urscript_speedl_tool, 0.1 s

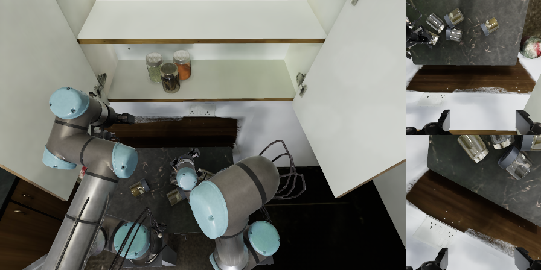R -81 975 520, -10 69 72, -87 28 -40, 88. L -310 650 482, 0 88 47, -100 1 -2, 87. Camera 1432, 1 84 55, 100 -1 0

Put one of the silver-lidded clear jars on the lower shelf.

speedl(in_tool([0.183, 0.054, 0.201, -0.33, 0.62, -0.28]), a=5) # right
rq_move(0) # right
speedl(in_tool([0.000, 0.000, 0.000, 0.00, 0.00, 0.00]), a=5) # left
rq_move(1) # left
